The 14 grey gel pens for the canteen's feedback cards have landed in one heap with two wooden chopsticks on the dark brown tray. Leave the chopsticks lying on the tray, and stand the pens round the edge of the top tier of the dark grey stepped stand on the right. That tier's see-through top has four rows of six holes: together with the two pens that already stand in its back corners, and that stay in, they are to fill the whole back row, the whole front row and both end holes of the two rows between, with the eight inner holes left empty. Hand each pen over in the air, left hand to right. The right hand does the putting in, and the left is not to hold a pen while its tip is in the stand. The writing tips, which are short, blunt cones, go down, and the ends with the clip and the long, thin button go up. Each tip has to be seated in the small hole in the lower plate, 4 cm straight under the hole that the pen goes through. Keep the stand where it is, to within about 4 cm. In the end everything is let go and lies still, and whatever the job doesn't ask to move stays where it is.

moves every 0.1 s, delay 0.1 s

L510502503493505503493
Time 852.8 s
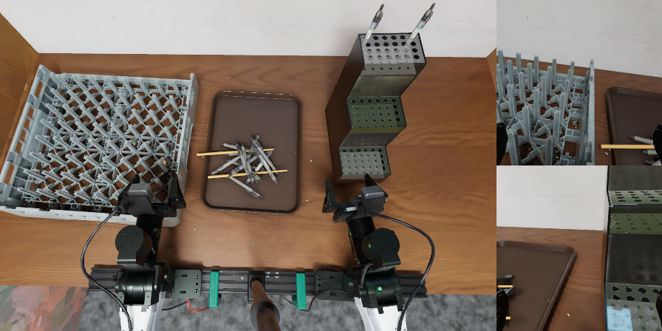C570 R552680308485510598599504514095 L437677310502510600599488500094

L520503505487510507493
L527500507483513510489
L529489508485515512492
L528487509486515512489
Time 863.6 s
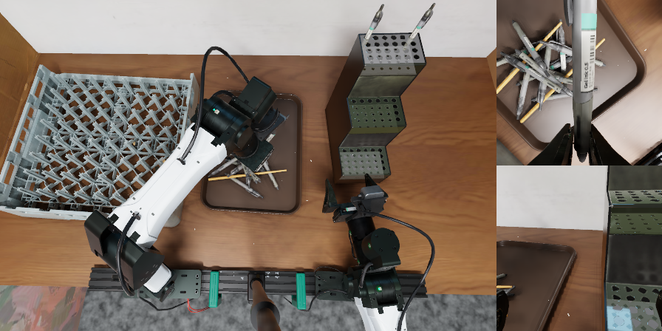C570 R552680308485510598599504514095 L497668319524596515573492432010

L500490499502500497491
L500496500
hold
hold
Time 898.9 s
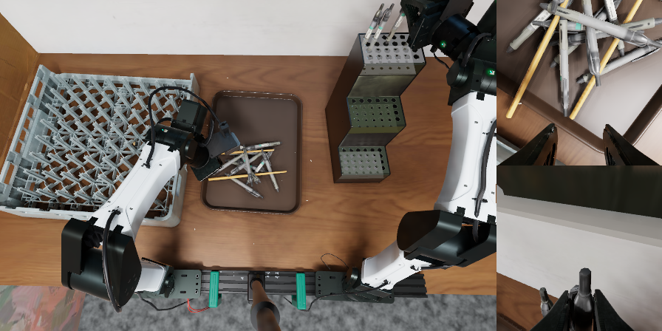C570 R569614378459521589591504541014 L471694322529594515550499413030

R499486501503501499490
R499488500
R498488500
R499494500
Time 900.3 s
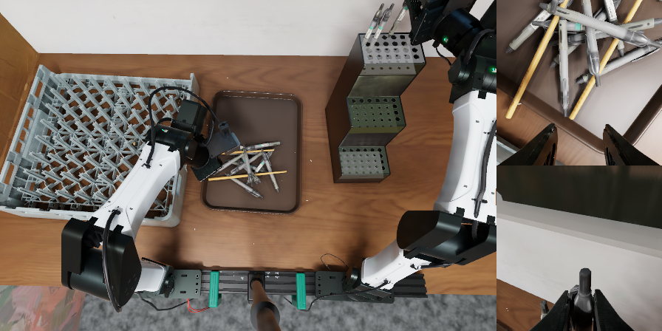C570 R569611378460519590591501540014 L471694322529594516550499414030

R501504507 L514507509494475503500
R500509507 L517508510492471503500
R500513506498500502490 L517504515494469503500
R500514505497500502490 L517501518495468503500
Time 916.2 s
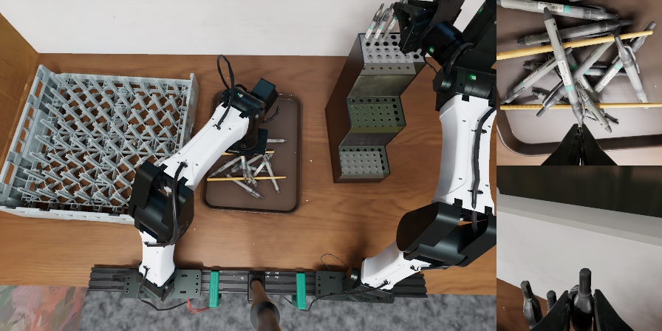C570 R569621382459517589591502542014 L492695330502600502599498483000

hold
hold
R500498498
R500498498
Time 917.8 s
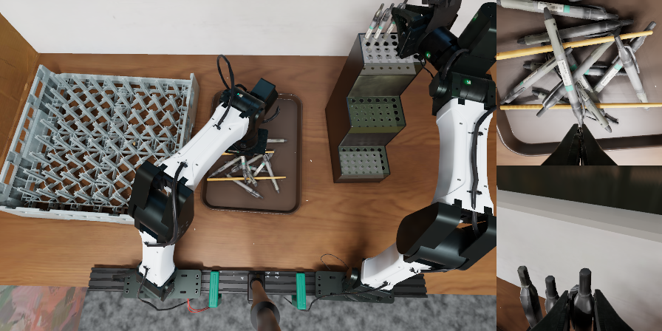C570 R569623381459517590591500541014 L492695330502600502599498483000

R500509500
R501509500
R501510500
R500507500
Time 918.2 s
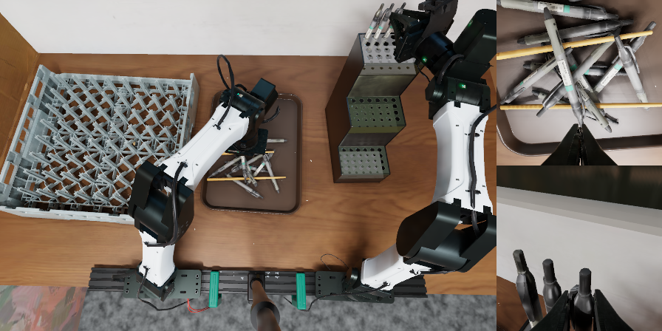C570 R569626381459517590591500541014 L492695330502600502599498483000

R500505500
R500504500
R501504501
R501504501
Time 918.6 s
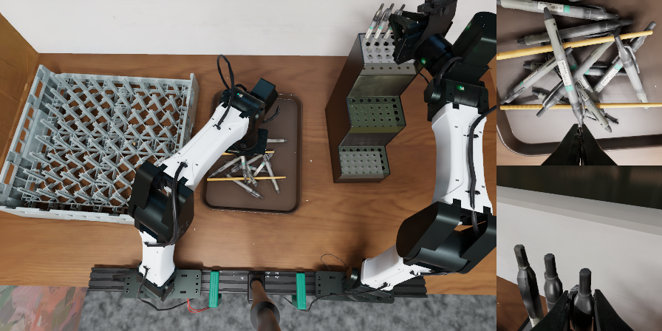C570 R569627381459516590591500541014 L492695330502600502599498483000

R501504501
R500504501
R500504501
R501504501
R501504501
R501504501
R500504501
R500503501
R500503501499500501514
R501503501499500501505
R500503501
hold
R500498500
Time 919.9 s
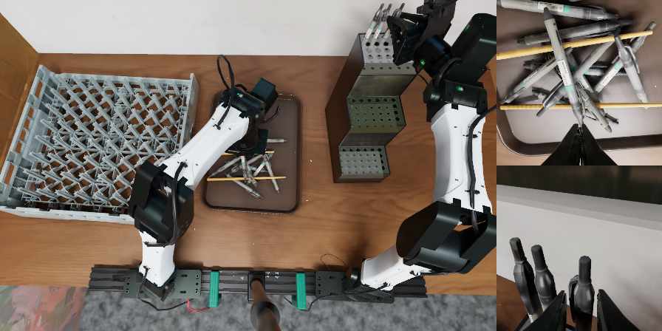C570 R569628381460517590591501541019 L492695330502600502599498483000

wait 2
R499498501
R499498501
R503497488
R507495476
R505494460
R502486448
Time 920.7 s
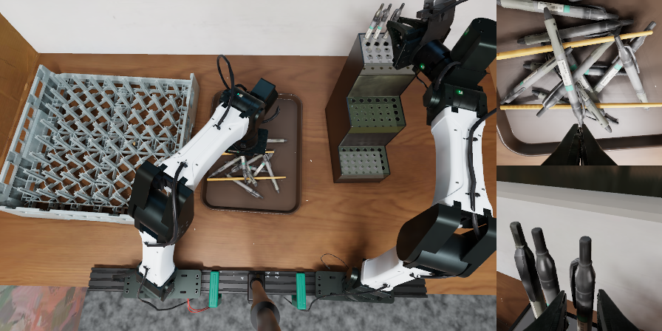C570 R570630378460519590592503540019 L492695330502600502599498483000

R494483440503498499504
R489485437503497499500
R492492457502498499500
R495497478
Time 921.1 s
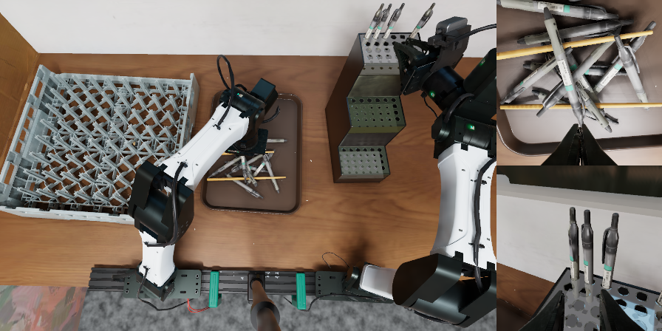C570 R569625360461516591592502539022 L492695330502600502599498483000

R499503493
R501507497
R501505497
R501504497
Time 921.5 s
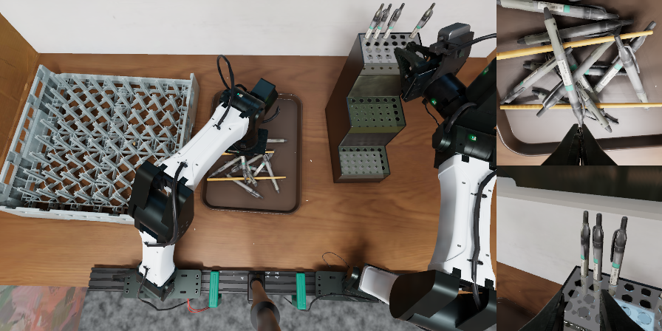C570 R568624357460516591592502540022 L492695330502600502599498483000

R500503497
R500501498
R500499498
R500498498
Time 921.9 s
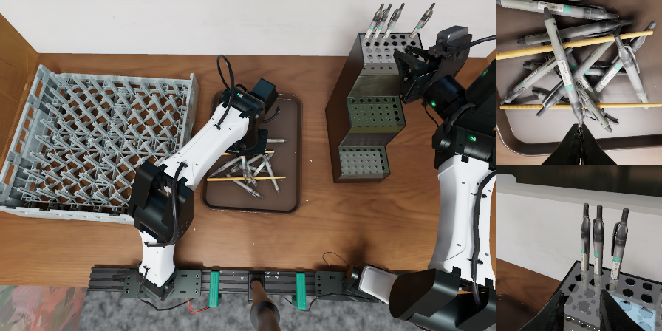C570 R568626357460517590591502540022 L492695330502600502599498483000

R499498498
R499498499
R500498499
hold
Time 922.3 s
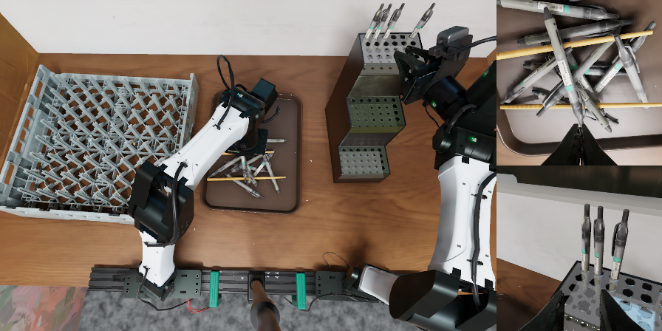C570 R568625357460516590591501541022 L492695330502600502599498484000

hold
L493499498503508499514
L486498496506516497508
L482495495509524496506
L479492497510528495500
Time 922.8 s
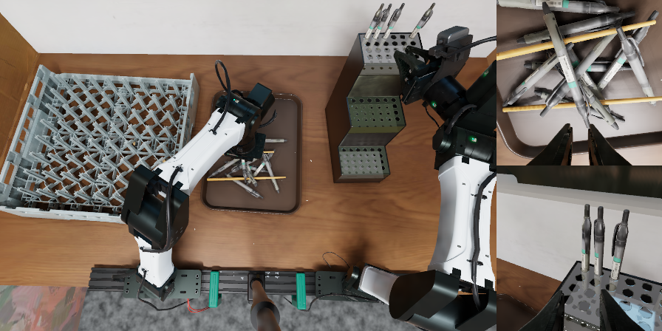C570 R568625356460516590591501541022 L490695328504600505597497476009

L478493497510530496507
L479496496509531496506
L480497495509532496508
L481497495509533496506
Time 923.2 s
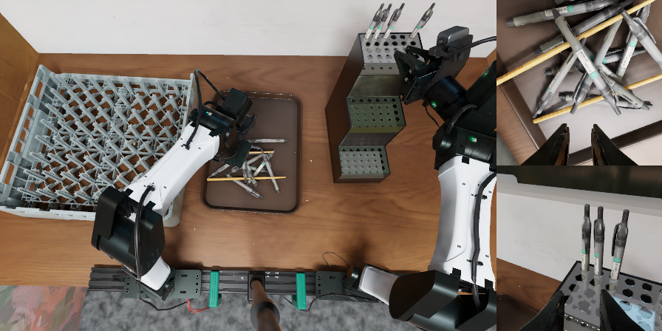C570 R568625356460516590591501541022 L482693327512598514587497451016

L483496495509533495508
L484496494510534495506
L484497494510534495508
L485497494510534495505
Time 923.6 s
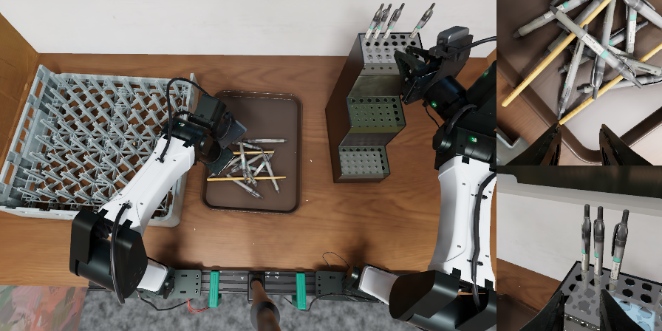C570 R568625356460516590591501541022 L474692325521596519570499428026

L493498497507526496500
L500498499505518496500
L505499501503511497500
L503500502501506497500
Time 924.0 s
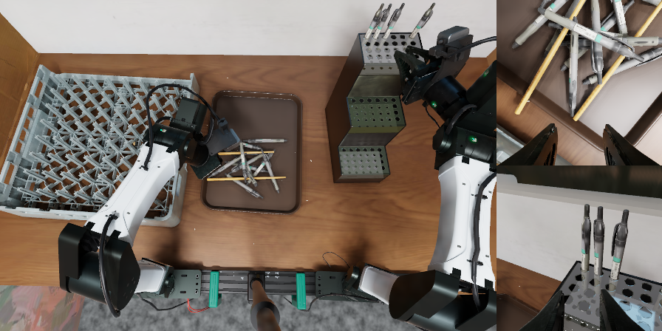C570 R568625356460516590591501541022 L471691323528594519552502415030

L503500502501503498500
L502500503501502498500
L502500502
hold
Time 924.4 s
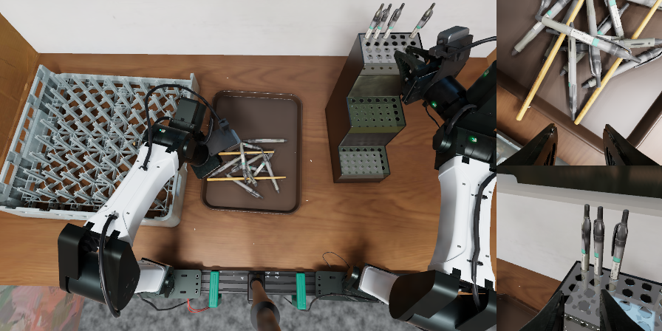C570 R568625356460516590591501541022 L471691324530593519549502413030

hold
hold
hold
L504505506497491501500
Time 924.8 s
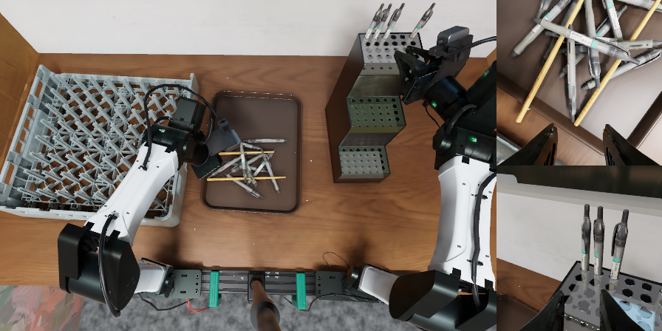C570 R568625356460516590591501541022 L471691324531593519549502413030

L508509511494483502500
L510512516492476503500
L513509521492472504500
L514505525494470504500
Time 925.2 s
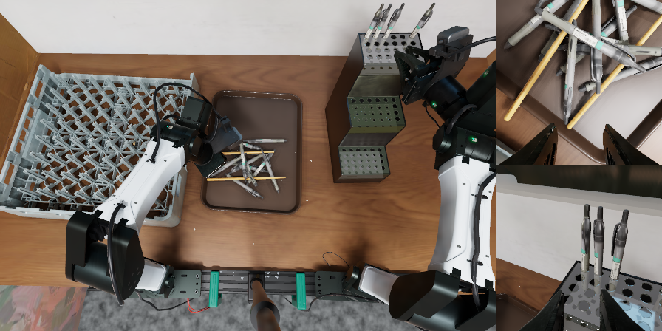C570 R568625356460516590591501541022 L473695325527595516560496420030

L513504525494468504500
L512506523493468505500
L512507521492468505500
L512507522493468505500
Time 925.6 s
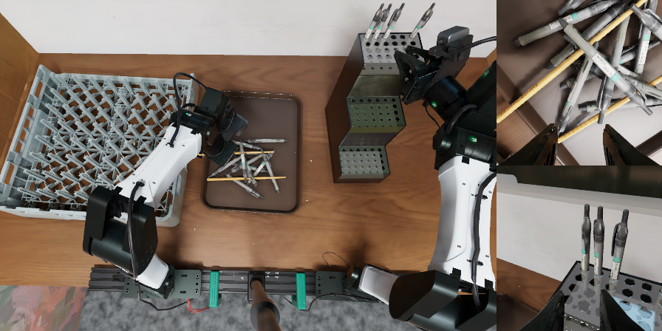C570 R568625356460516590591501541022 L478697332520597514580492440030

L512507522493468505500
L512507522494468506500
L513508521494468506500
L513509521494468506496
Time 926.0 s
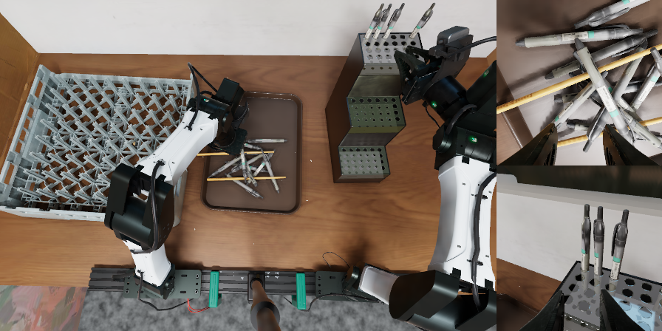C570 R568625356460516590591501541022 L482701337513599509594491466030

L513509521494468506500
L513510520494470506500
L513511519495471506500
L510517515498478505500
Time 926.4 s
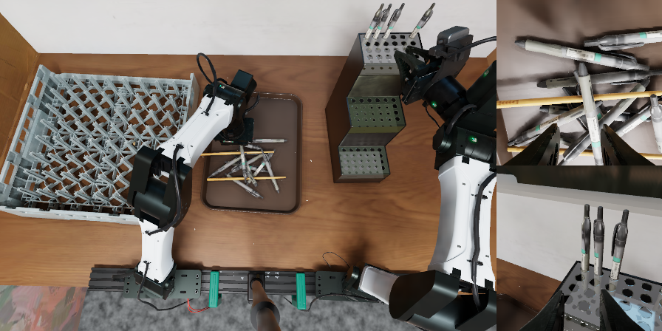C570 R568625356460516590591501541022 L486704343507600502600493495026

L507522510500485504500
L504516505500491504500
L502510503500495504500
L501508501500497504500
